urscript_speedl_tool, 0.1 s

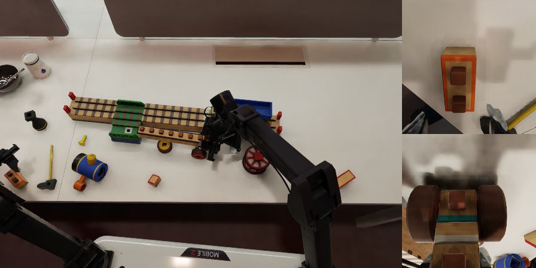R -2 803 365, -51 85 9, -17 0 -99, 31. L -597 807 247, 0 100 0, 65 0 76, 50. Camera 878, 0 90 44, 100 0 0

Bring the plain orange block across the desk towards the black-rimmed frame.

speedl(in_tool([0.000, 0.000, 0.000, 0.00, 0.00, 0.00]), a=5) # right
rq_move(255) # right
speedl(in_tool([0.000, -0.001, 0.014, 0.00, 0.00, 0.00]), a=5) # left
rq_move(106) # left
